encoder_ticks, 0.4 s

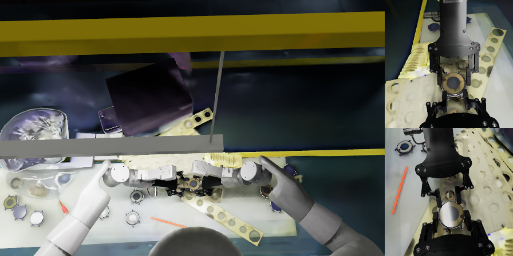R joints 25 42 -51 -106 15 35 46, 343 -13 73, 9 69 -72, 99 -13 0, 47. L joints -21 41 44 -91 -16 9 -58, 345 30 70, -1 -84 -55, -100 2 0, 29. Camera 79 12 1181, 40 -2 -92, -5 -100 0
2330,2525,1472,842,2216,2445,2568,47,1811,2509,2552,1009,1863,2148,1394,29

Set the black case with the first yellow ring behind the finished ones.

2330,2525,1472,842,2216,2445,2568,43,1811,2509,2552,1009,1863,2148,1394,22
